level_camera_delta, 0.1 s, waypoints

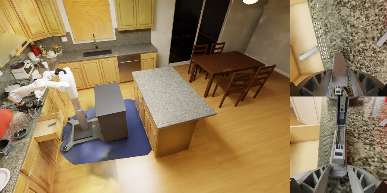R -1507 1436 1390, 13 50 -85, -99 1 -15, 27. L -1502 1326 1273, -1 100 0, -99 -1 -12, 24. Camera 1444, 0 64 77, 100 0 0

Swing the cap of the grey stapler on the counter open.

R498502501500500500473 L510526446499498499493
